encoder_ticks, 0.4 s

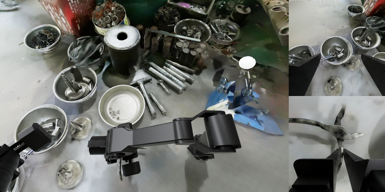R joints 53 101 64 -55 1 -12, 176 4 43, -1 -4 -100, 91 -42 1, 8. L joints 1 70 73 -45 -1 -1, 349 240 286, 74 3 -67, 4 -100 0, 86. Camera 90 -4 690, 35 -27 -90, -61 -79 0
2654,3199,2772,1427,2057,1916,8,2061,2846,2882,1532,2037,2037,86

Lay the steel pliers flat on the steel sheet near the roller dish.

2638,3196,2736,1476,2032,1898,0,2061,2846,2882,1532,2037,2037,86
